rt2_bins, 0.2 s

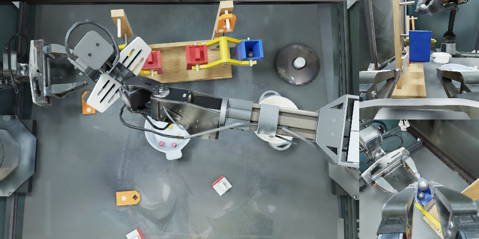R 198 175 224, 53 68 -51, 80 -60 2, 17. L 201 231 114, 10 -99 5, -100 -9 3, 59. Camera -2 -9 857, 12 1 -99, 1 -100 -1

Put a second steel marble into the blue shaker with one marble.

0 128 128 124 128 128 128 255 128 128 128 128 128 128 1
